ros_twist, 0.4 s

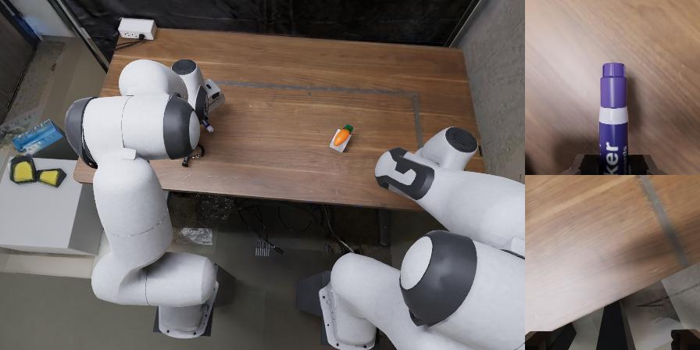R 320 -382 172, 0 0 -100, -43 -90 0, 78. L 567 279 52, 0 -1 -100, 70 -72 1, 18. Camera -21 23 1046, 36 2 -93, 7 -100 1

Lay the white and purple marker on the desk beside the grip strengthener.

right_twist: {linear: {x: 0.000, y: 0.000, z: 0.000}, angular: {x: 0.00, y: 0.00, z: 0.00}}
right_gripper: {position: 0.078}
left_twist: {linear: {x: -0.004, y: 0.005, z: -0.049}, angular: {x: 0.00, y: 0.01, z: 0.00}}
left_gripper: {position: 0.000}
